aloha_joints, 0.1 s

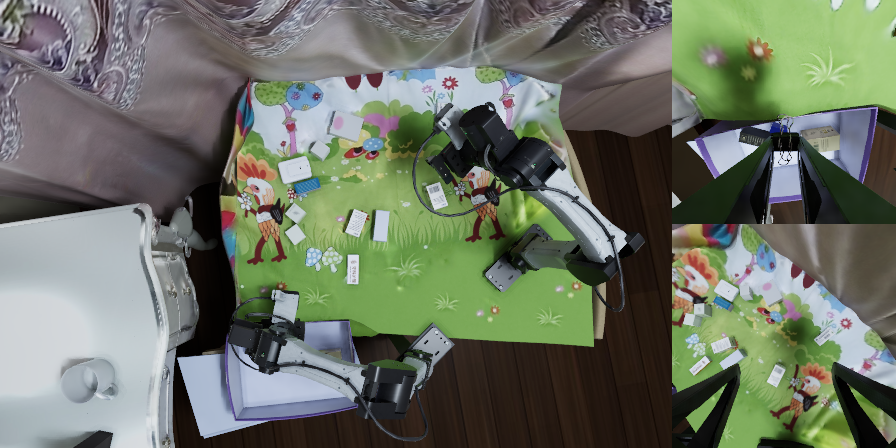R joints 1 84 95 -70 -1 -1, 349 -185 289, 51 3 -86, 4 -100 -1, 98. L joints 31 109 83 -64 4 79, 309 361 85, 4 -7 -100, -75 -66 2, 28. Camera 335 159 1288, 6 -6 -100, -70 -71 0
[0.536, 1.897, 1.445, -1.122, 0.075, 1.384, 0.28, 0.024, 1.471, 1.653, -1.213, -0.025, -0.016, 1.00]

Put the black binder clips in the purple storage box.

[0.655, 1.919, 1.430, -1.100, 0.076, 1.488, 0.22, 0.100, 1.574, 1.654, -1.137, 0.029, 0.060, 0.94]
